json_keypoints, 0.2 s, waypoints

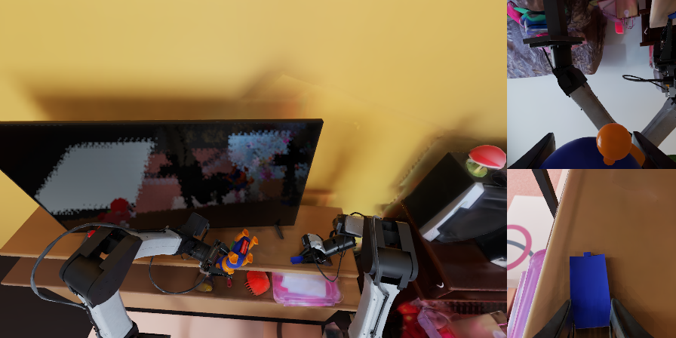R 300 -220 14, -15 76 -63, 99 15 -5, 25. L 215 38 101, -31 -92 -22, 94 -34 9, 51. Camera -57 -34 836, 70 3 -71, 6 -100 2
{"right": {"points": [317.4, -311.4, 90.0, 277.5, -223.7, 14.9, 322.0, -216.8, 12.9]}, "left": {"points": [252.5, 148.6, 127.4, 248.3, 25.6, 104.6, 181.6, 49.6, 98.2]}}

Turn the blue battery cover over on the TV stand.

{"right": {"points": [315.3, -307.6, 130.9, 290.3, -217.1, 53.2, 331.7, -218.4, 49.6]}, "left": {"points": [252.5, 148.5, 127.4, 230.8, 31.8, 102.9, 199.0, 43.3, 99.9]}}
